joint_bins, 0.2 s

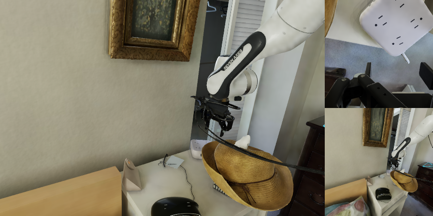R joints -12 57 -20 -89 20 148 69, 615 -353 94, 5 -12 -99, 96 -28 8, 75. Camera 451 513 503, 42 -84 -34, -88 -47 6

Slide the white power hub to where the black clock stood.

127 130 128 131 128 127 129 217
